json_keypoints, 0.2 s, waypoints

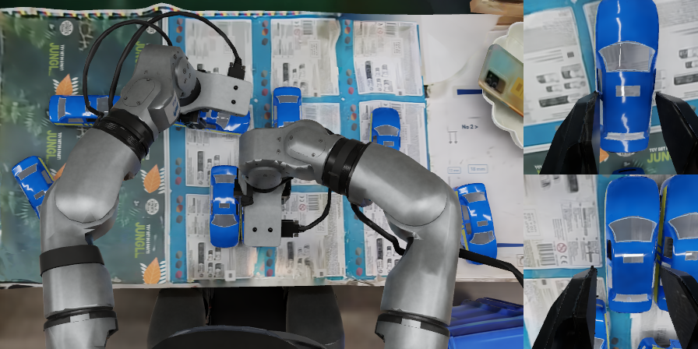R 219 -24 64, -21 -2 -98, 0 100 -2, 44. L 353 66 54, -4 -21 -98, -99 13 1, 40. Camera 150 3 865, 13 -3 -99, 1 -100 3
{"right": {"points": [244.2, -21.9, 181.1, 218.7, -56.0, 64.4, 218.5, 8.1, 63.3]}, "left": {"points": [357.0, 91.4, 171.0, 323.0, 69.8, 54.1, 382.3, 61.7, 53.6]}}

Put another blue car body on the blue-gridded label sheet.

{"right": {"points": [244.2, -33.9, 196.8, 212.0, -72.5, 80.6, 219.0, 7.5, 79.9]}, "left": {"points": [354.5, 89.2, 195.7, 321.8, 68.1, 79.1, 374.1, 58.2, 78.4]}}
